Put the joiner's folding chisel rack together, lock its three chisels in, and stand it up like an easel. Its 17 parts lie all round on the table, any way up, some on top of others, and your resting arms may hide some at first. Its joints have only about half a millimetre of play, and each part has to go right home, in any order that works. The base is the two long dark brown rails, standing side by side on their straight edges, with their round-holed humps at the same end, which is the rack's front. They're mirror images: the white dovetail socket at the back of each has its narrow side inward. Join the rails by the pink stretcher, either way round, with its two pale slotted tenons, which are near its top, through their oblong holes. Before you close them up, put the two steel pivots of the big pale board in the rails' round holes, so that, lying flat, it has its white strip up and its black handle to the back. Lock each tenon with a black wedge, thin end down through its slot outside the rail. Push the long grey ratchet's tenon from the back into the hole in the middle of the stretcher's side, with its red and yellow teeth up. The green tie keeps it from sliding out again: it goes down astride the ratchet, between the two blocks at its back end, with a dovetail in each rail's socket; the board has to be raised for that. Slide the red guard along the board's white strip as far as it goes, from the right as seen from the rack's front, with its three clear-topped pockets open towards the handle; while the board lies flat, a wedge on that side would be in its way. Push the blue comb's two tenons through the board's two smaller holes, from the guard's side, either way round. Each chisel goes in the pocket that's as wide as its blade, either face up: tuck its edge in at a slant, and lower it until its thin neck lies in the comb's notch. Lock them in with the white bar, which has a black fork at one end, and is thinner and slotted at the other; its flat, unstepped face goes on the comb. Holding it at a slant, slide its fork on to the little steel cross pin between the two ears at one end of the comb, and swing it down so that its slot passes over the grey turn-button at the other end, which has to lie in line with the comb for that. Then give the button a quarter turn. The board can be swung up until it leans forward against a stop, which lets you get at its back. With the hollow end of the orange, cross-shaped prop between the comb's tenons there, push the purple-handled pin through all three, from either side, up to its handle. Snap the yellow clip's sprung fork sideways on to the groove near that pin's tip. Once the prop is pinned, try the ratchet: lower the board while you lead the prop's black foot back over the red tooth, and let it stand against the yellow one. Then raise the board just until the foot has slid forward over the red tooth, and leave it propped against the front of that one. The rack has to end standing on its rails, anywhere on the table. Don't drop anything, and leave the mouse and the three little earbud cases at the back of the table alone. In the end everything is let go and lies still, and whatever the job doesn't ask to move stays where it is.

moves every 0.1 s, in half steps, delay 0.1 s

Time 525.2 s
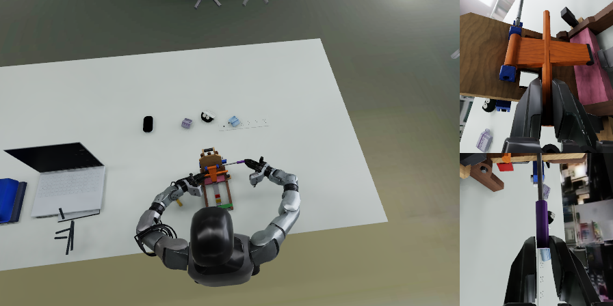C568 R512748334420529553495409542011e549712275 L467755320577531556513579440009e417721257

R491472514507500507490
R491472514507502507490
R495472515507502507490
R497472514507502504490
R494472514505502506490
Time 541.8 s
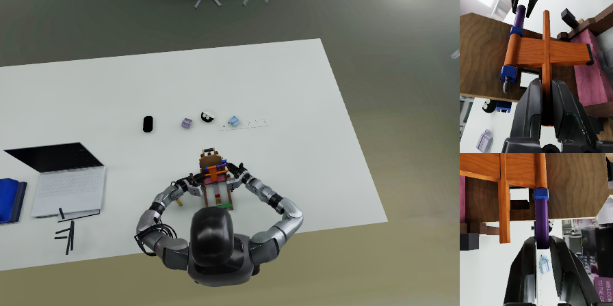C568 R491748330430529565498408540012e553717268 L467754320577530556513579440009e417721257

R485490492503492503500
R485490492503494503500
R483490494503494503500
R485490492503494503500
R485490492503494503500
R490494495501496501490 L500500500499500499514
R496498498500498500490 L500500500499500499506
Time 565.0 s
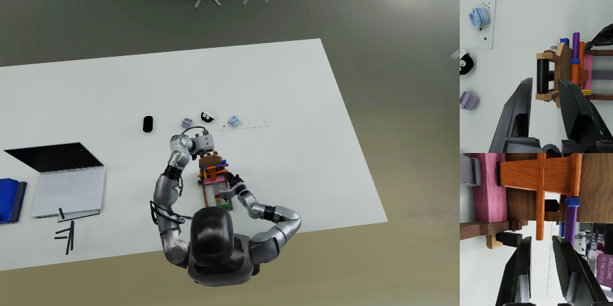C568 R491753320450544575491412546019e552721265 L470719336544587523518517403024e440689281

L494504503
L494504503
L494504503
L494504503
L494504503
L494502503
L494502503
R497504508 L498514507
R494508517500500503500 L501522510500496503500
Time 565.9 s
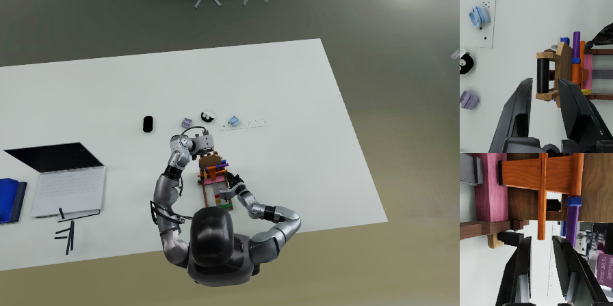C568 R491754320451544575491412546019e552722265 L470719336544587523518517403024e440689281

R494510520 L501526513
R492504518 L500522511
R492500518 L500520508
R492500515 L500518506
R492500515 L501518507
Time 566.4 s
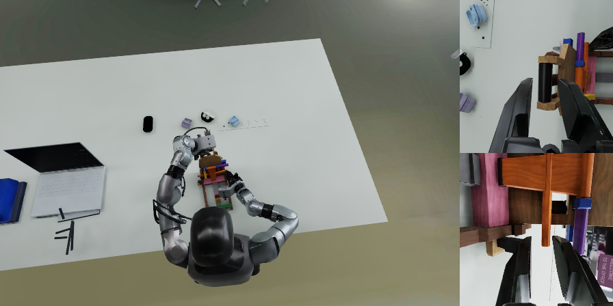C568 R489756323450544575491412546018e550723266 L471723338544587523519516403024e442691282

R492502515 L504516507
R494502514 L501516507
R497502508 L497512506
R498500504 L496508504
L497504503
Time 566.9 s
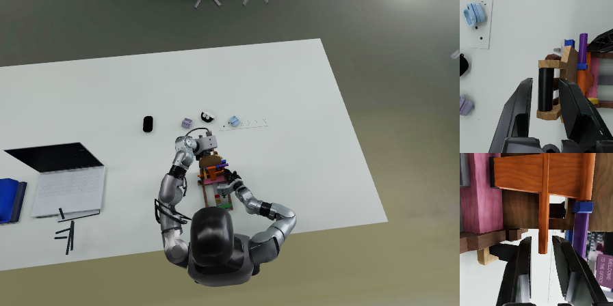C568 R488756325450543575491411545018e548723267 L472725338544587523519516403024e443692282

L497504503
L497504503
R500500503496500501481 L497504503500498503475
R500500503499500501481 L494504503500498503475
R500498503499500501492 L494504503500498503486
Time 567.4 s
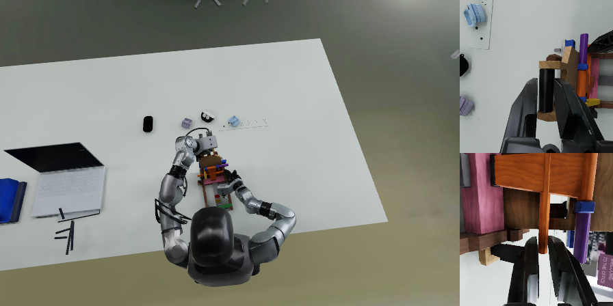C568 R488757325450544574491412546008e548723268 L472726339543587524519517403014e443692283

R500496503500500500492 L496504501500498503486
R501498501500500500492 L496504501500498503486
L496504501
L496504501
L496504501
L496504501
L496504501
L496504501
L496504501
L496504501
L496504501
L496502501
L497502500
L497502500
L497502500
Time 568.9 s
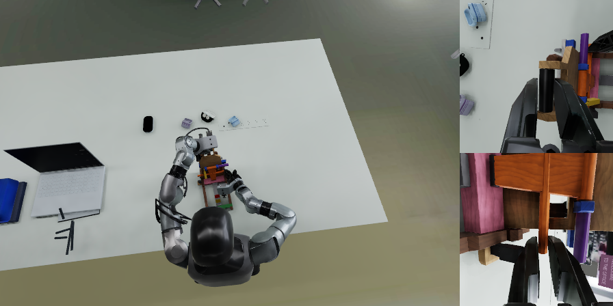C568 R488757325450544574491412547008e548723268 L472726339543587524520517403014e443692282

R500498497499500499492 L499500496
R500498494499498496492 L500498492497498500490
R500498492495498494492 L503496486
R500498489493498496492 L502494482496500498490
R500498486489500497492 L505494476493500498490
R501498483486500497492 L506494475492500497490
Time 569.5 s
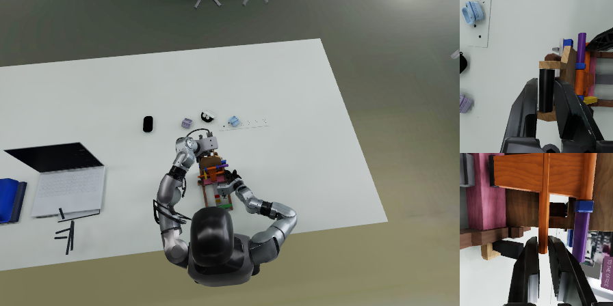C568 R489756324451549572489414550008e549721268 L472725336542588523520516403014e441692282

R502498482484500498492 L507492472492498497490
R503498480484500498492 L507492466490500495490
R503498480484500498492 L507492463490500495490
R503500480486500497492 L507494463490498495490
R503500480486500497492 L510496461490498495490
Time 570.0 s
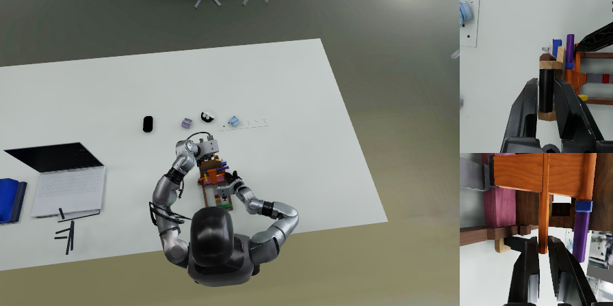C568 R489755320452558566487421560008e550720269 L474723330543589518520510403014e437691281

R505500479486500497492 L508496459490498495490
R505500479486500497492 L510498458489500497490e480488491
R505502479484500498492 L510500458487500495490e482488490
R505504479487500498492 L508504456487498495490
R503504480490500498492 L510506455489498497490
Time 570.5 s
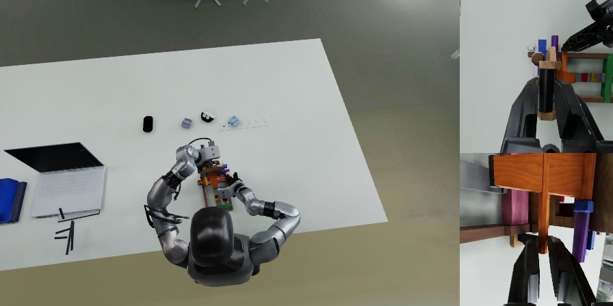C568 R490755315453565560486428568008e551718269 L475722321544589512520503402014e434689279

R503506480493500498492 L511508454489498497490
R503506480493500498492 L511508454487498495490
R503508480 L511510454487500495490
R503508480496500498492 L510512455487500495490
R503510483 L510514458487500495490
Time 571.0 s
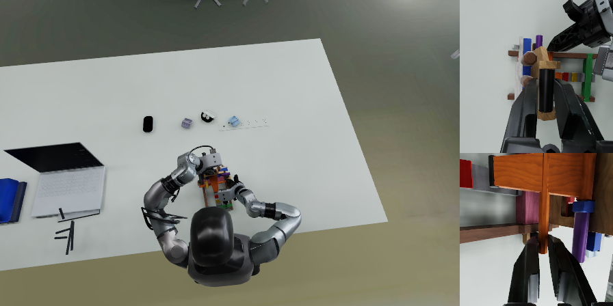C568 R491756311454569556485432571008e552718268 L478723312545589506520496402014e431691278

R505510485 L508514459487498495490
R503510486 L508516462490498495490
R502510487506500500492 L508516465492498497490
R502510490507500502492 L507516469492498497490
R503510492508500500492 L507516472492498497490
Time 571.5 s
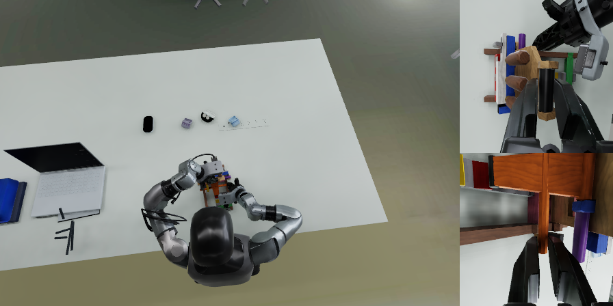C568 R492758308454569556485431571008e553719266 L479727303547588499520488403014e430693278

R500506494506500500492 L503510483e493498496
R502506496507500502492 L503508486e492494494
R502506496507500502492 L505510485496500498490
R500508494507500502492 L503512483493500498490
R502506496506500500492 L502510487
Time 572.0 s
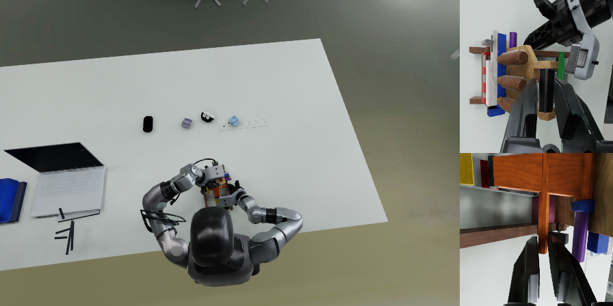C568 R492759307453566559485429569008e553720264 L480729299548588496520485403014e428694277

R500506497507500502492 L503508489497498497490
R500506497506500500492 L502508490e493494496
R501506499506500500492 L503506492497498497490e492488494
R500506497506500500492 L503506492
R500506497 L503508492494498497490
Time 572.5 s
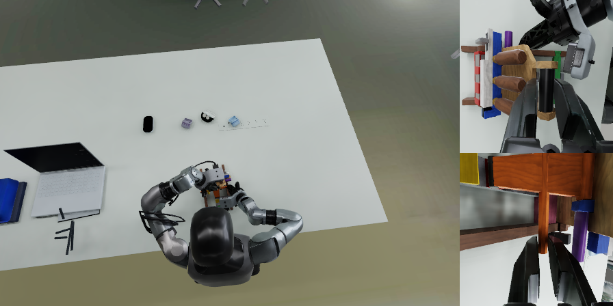C568 R492760306453565560486427567008e554721264 L480730297548588495519484403014e428694277

L502502496
hold
hold
hold
hold
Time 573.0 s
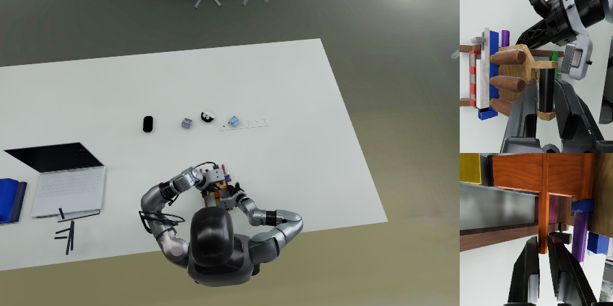C568 R492761306453563561486426566008e554721263 L481731297548587494520482404014e427694276

hold
hold
hold
R501502499500500500514
R501502499500500500514
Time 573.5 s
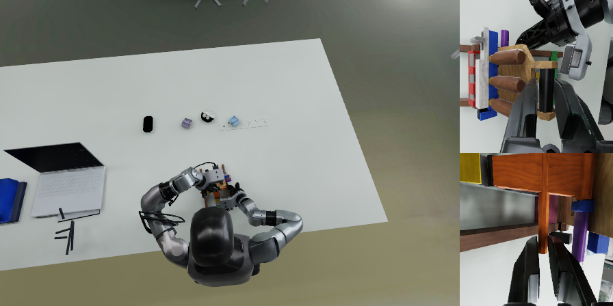C568 R492761306453563562486426565010e553721263 L481731297549587494520482404014e427694276

R499500499500500500511
hold
hold
hold
hold
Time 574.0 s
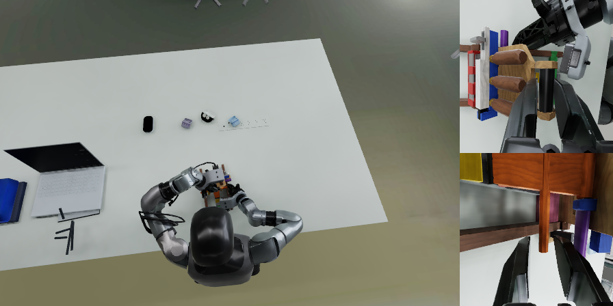C568 R492761306454563562486426565021e554721262 L481731297549587494520482404014e427694276

R510482485
R521470472
R519472474
R515474481 L501502499
R520478484 L502504496e496482496
R526480487 L502504493497500500490e495480494
